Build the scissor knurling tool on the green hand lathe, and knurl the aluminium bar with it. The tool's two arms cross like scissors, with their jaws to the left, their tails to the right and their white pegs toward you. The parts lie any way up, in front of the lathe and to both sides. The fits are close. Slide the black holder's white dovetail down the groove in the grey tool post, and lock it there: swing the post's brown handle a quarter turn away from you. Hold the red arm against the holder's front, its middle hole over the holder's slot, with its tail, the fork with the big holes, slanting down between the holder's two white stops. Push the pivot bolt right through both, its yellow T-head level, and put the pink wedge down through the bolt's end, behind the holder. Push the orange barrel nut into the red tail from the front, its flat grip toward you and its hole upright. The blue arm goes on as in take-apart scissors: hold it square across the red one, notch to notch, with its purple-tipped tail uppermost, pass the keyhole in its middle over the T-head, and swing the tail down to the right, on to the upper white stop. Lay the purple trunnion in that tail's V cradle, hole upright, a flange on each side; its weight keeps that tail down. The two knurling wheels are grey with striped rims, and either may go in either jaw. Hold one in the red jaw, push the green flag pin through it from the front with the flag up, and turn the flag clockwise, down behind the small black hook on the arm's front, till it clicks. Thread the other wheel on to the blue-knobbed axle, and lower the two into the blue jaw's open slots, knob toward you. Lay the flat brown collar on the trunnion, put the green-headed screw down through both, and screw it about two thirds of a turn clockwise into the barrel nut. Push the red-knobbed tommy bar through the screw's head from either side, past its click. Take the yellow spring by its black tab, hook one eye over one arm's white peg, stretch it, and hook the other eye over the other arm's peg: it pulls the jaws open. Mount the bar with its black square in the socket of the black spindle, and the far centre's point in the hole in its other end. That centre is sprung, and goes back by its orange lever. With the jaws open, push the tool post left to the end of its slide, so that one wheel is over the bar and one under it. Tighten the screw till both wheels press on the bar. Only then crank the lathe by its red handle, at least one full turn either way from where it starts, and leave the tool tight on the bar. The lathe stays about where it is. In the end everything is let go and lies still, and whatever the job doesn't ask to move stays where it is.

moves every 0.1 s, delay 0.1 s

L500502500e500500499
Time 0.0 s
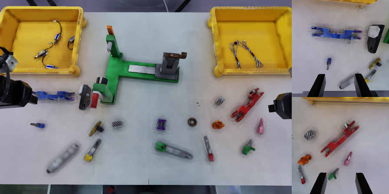C573 R600617275502599512600497503045e602574207 L416617281504600503600495505045e395566219

L499507501502498502500e501502495
L496515501504497504500e502503490
L498521500506496504500e503505485
L498525499508496505500e505505481
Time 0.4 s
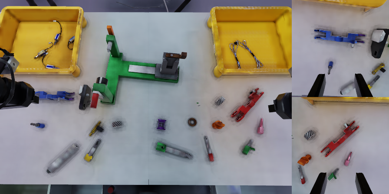C573 R600617275502599512600497503045e602574207 L414622282499600509600500510045e396567215

L498527498509497506500e506505478
L500528496511497506500e507505475
L504526496512499506500e508504472
L509523493512501505500e509503471
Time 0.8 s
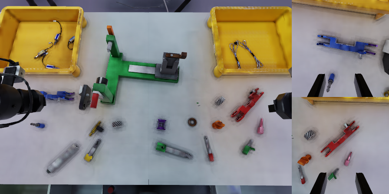C573 R600617275502599512600497503045e602574207 L413632283489596524599507514045e398568207

L514518493514502503500e509501469
L519514491514504502500e510499468
L525509489514506500500e511498469
L529504488513506499500e511496470
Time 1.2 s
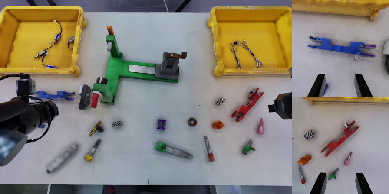C573 R600617275502599512600497503045e602574207 L420638281487587548599509511045e402569193

L531501487511506498500e511496473
L533498489511507496500e510495476
L531496489509507496500e509494479
L526495489507506497500e508495483
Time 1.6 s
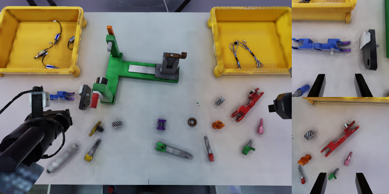C573 R600617275502599512600497503045e602574207 L432637277495578563600505502045e406567184

L521495492505504497500e506496487
L513497494502502498500e504498492
L506498498e502499497
L502499499
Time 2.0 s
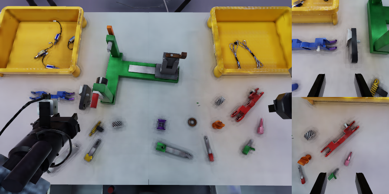C573 R600617275502599512600497503045e602574207 L437636275499575566600503498045e408566180

hold
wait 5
L508504503502502499500e504504501
L521513509505505498500e510512505
L523517509505505498500e511514507
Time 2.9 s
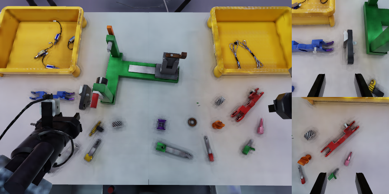C573 R600617275502599512600497503045e602574207 L442638276503572569600501495045e409567180

L513510504502502499500e506508504
L502504500
L498502500
L498502500
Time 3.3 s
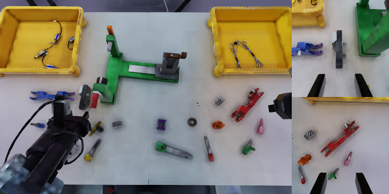C573 R600617275502599512600497503045e602574207 L445640278505570571600500493045e411570181

L498502500
L498502500
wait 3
L500504504500500500484
L500507508500500500484
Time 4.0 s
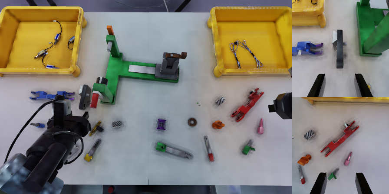C573 R600617275502599512600497503045e602574207 L445641278505571570600500493041e411570181

L502506509500500500492
L503506508
L502506507
L502505506
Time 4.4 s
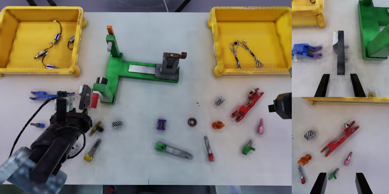C573 R600617275502599512600497503045e602574207 L445644281504571570600501493030e412573185

L502504505
L502504505
L502504505
L502504504
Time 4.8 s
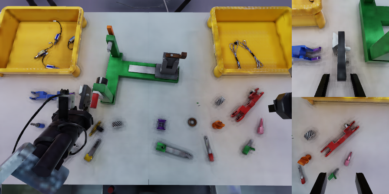C573 R600617275502599512600497503045e602574207 L445645283504571570600501493030e412574187

L502504503
L502503503
L502502503
L502502503
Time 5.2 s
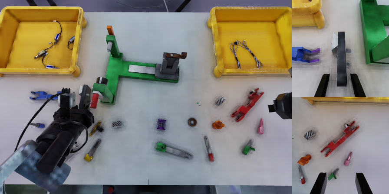C573 R600617275502599512600497503045e602574207 L445647285504571570600501493030e413575188

L502502503
L502502502
L502502502
L502502502
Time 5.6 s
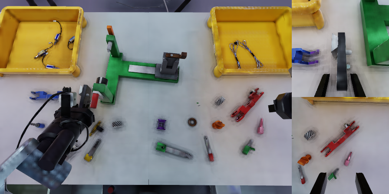C573 R600617275502599512600497503045e602574207 L445648286504571570600501493030e413576189

L502502502
L502502501
L502501501
L502501502
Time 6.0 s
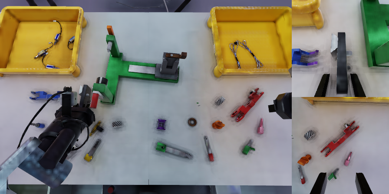C573 R600617275502599512600497503045e602574207 L445649286504571570600501493030e413576190

L502502502
L502502502
L502501502
L502501502
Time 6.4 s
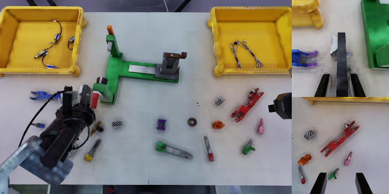C573 R600617275502599512600497503045e602574207 L445649287504571570600501493030e414577191

L502501501
L502501500
L502500500
hold
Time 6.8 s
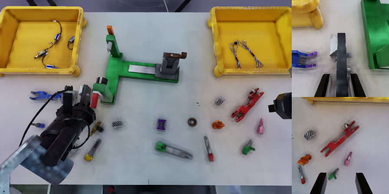C573 R600617275502599512600497503045e602574207 L445650287505571570600501493030e414577191

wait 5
L501500500500500500470
L501500500500500500470
L500500500500500500486
L499500500500500501487
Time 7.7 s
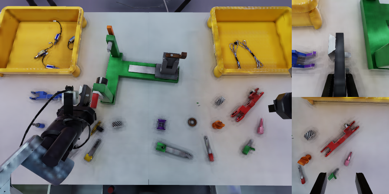C573 R600617275502599512600497503045e602574207 L446650287505571570600500493014e414577191

L499500500500500501487
L500500500500500500487
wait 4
L497495504501501500490e495498503
L489483516506502501490e486494507
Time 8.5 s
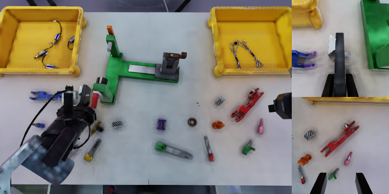C573 R600617275502599512600497503045e602574207 L446650287505571570600501493014e413576191

L481465533514504502490e476489513
L478448544519507502490e468483518
L481436548520511502490e463476523
L489428547520515502490e461470527
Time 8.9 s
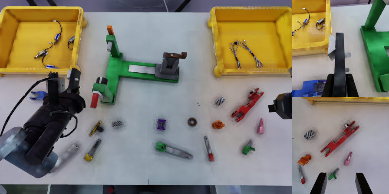C573 R600617275502599512600497503045e602574207 L438630303512553584599504484014e402569198

L499425541519518502490e463465528
L509428531516520502490e467463528
L515437521512520503490e473463526
L517450513509518504490e479466522
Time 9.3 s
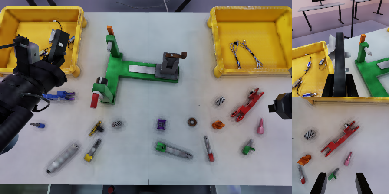C573 R600617275502599512600497503045e602574207 L440605316532534588592510463014e390558208

L515464507506514503490e486473517
L510479503503509502490e492483510
L504491501501504502490e497493504
L501497500
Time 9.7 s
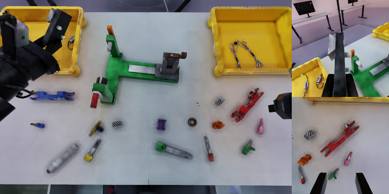C573 R600617275502599512600497503045e602574207 L445592318546530584584516448014e384548214

L501498500
hold
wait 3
L501500500e501502500
L506503501499501498490e502505503
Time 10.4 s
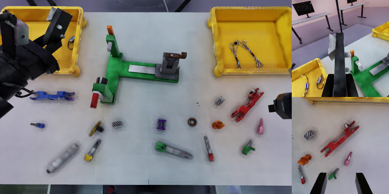C573 R600617275502599512600497503045e602574207 L445592318546530584584517448014e384548214

L515507503498504496490e504509509
L521513505497506496490e506512515
L529515506497507496490e508515519
L537516505496510495490e510516524
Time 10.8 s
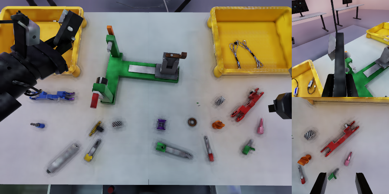C573 R600617275502599512600497503045e602574207 L454596319555530578580510440014e387552220

L545516504495513494490e513516529
L551516503495514495490e516515534
L557516501495516496490e519514538
L560515498495519498490e521511542
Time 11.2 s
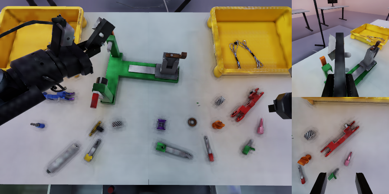C573 R600617275502599512600497503045e602574207 L472602320570531564568500426014e391557231

L560513495496521499490e524506544
L558512492497522501490e526501546
L554511490497522504490e528496546
L548510489498522506490e530491545
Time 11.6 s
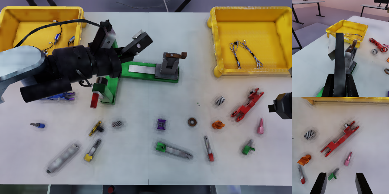C573 R600617275502599512600497503045e602574207 L497609316586535537542494409014e401559249

L541509490499521508490e531486543
L532509493500520510490e531482540
L523508496501519512490e531478536
L514506500502516513490e529476531
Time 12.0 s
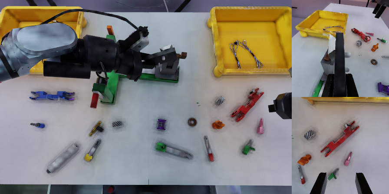C573 R600617275502599512600497503045e602574207 L513614311587550506510495401014e415552267

L508503504503514513490e527476526
L503502507503512512490e525477521
L500500509504510510490e522479517
L498498510504508509490e517482513
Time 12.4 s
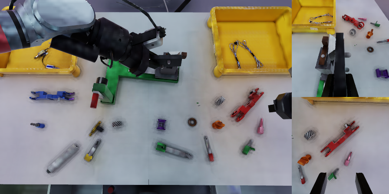C573 R600617275502599512600497503045e602574207 L514615312576564493493499400014e424543276

L498498509503505507490e513486509
L499498506502503504490e508492505
L500499502e503497502
hold
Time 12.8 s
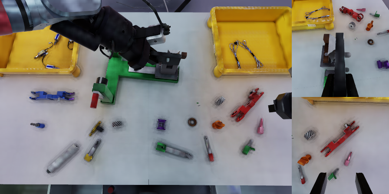C573 R600617275502599512600497503045e602574207 L513614314572569491488500401014e428539279

hold
hold
hold
hold
hold
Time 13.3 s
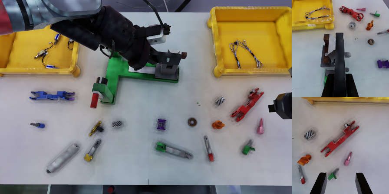C573 R600617275502599512600497503045e602574207 L513614314571570491487501401014e428539279

hold
L500501501
L500502501
L499503500
L499503499
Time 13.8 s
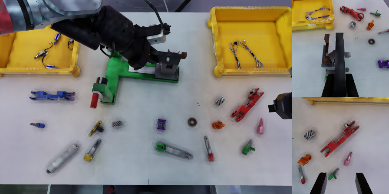C573 R600617275502599512600497503045e602574207 L513615315571570492487501401014e429539279

L500503500499499500490
L500502501
L500503500
L500502500
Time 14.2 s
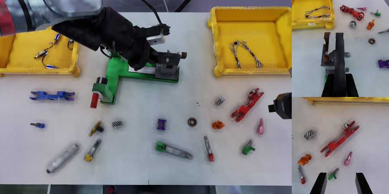C573 R600617275502599512600497503045e602574207 L513616315571570492488500401014e429540279

L500502500
L500502500
L500503500
L500503500
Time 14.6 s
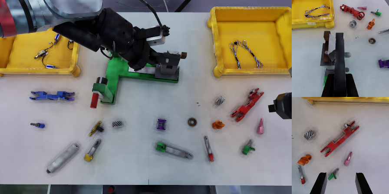C573 R600617275502599512600497503045e602574207 L513617315571570492488500401014e429540279

L500502500
L500502500
L500503500
L500503499
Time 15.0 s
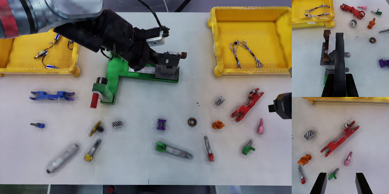C573 R600617275502599512600497503045e602574207 L513618315571570492488500401014e429541279

L501503499
L500503500
L500503500
L500503500
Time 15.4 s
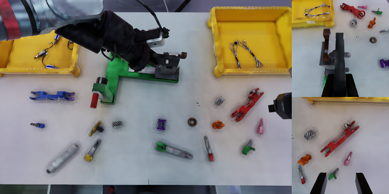C573 R600617275502599512600497503045e602574207 L513619315571570492488500401014e430542279

L500503499
L500503499
L500503500
L500504500
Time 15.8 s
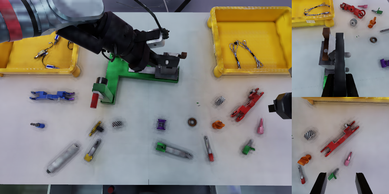C573 R600617275502599512600497503045e602574207 L513620315571570492488500401014e430542278

L500503499
L500503499
L500503499
L500503500
